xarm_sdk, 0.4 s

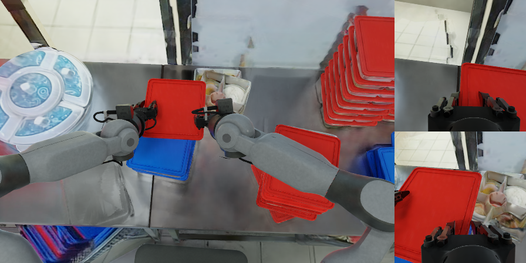R 623 -10 249, 53 32 -79, 31 -93 -17, 33. L 664 166 247, 77 -7 -64, 4 -99 16, 38. Camera 117 -35 1261, 41 3 -91, 7 -100 0
right.set_servo_cartesian([623.2, -10.0, 249.3, -167.8, -36.3, 11.2])
right.set_gripper_position(311)
left.set_servo_cartesian([663.8, 165.9, 247.2, 165.8, -49.0, 13.0])
left.set_gripper_position(358)

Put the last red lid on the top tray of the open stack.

right.set_servo_cartesian([625.4, -8.3, 250.7, -167.3, -35.8, 10.6])
right.set_gripper_position(293)
left.set_servo_cartesian([667.8, 150.9, 248.0, 165.2, -49.1, 12.5])
left.set_gripper_position(336)
